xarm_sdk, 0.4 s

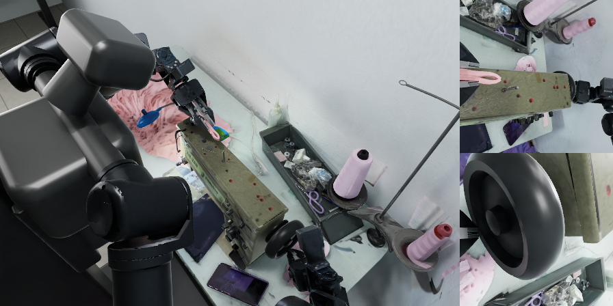R 284 -355 158, 26 65 -72, 93 -36 1, 0. L 301 32 330, 11 -77 -62, -99 -1 -16, 15. Camera -43 -500 1012, 38 48 -79, 78 -62 0
right.set_servo_cartesian([284.1, -354.8, 158.4, 179.3, -44.1, 69.4])
right.set_gripper_position(0)
left.set_servo_cartesian([301.1, 32.4, 330.4, -165.6, -50.0, -100.4])
left.set_gripper_position(120)

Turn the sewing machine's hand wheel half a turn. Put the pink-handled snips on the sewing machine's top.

right.set_servo_cartesian([282.0, -347.5, 159.3, 179.7, -44.9, 70.0])
left.set_servo_cartesian([289.2, 28.1, 322.5, -165.8, -49.9, -100.2])
left.set_gripper_position(0)
